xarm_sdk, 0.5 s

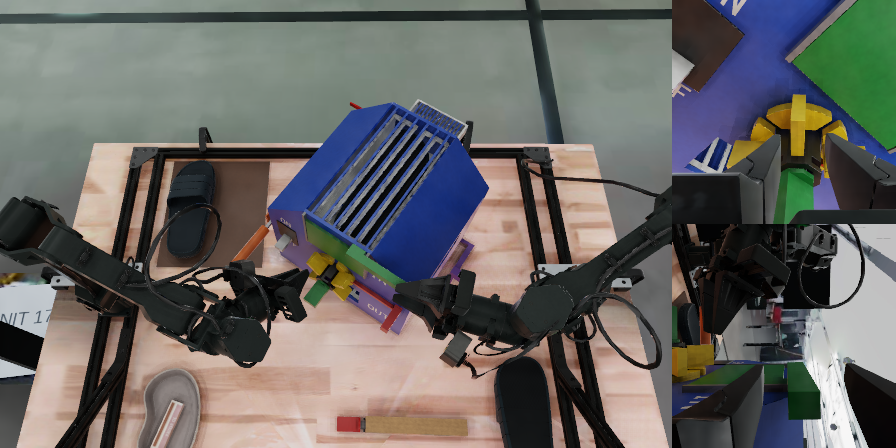R -73 -92 309, 28 96 0, 1 0 100, 42. L -7 70 203, 67 -67 -31, -35 -65 67, 23. Camera -299 -2 1020, 43 1 -90, 1 -100 -1
right.set_servo_cartesian([-72.9, -92.3, 309.3, 90.0, -0.6, 163.7])
right.set_gripper_position(445)
left.set_servo_cartesian([-6.5, 70.5, 202.5, 114.5, -42.2, 27.8])
left.set_gripper_position(246)

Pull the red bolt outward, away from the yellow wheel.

right.set_servo_cartesian([-89.8, -96.2, 308.9, 90.0, -0.5, 163.4])
right.set_gripper_position(450)
left.set_servo_cartesian([-6.5, 70.5, 202.7, 114.5, -42.1, 27.8])
left.set_gripper_position(251)
